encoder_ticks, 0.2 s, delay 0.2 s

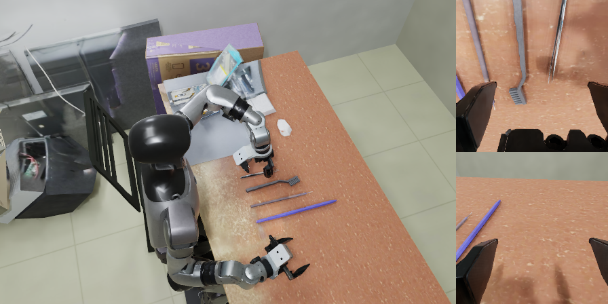R joints 0 -8 -24 -24 6 35 36, 307 -206 109, 93 26 -28, 26 -97 -4, 81. L joints -97 54 -97 11 16 -40 -57, 301 105 97, 14 -1 -99, -2 100 -2, 80. Camera 13 -546 1262, 13 53 -84, 97 -24 0
2043,1960,1776,1772,2117,2447,2454,81,945,2663,945,2168,2230,1593,1399,80

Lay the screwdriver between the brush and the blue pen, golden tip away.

2043,1960,1776,1772,2117,2447,2454,81,935,2695,950,2147,2230,1577,1391,81
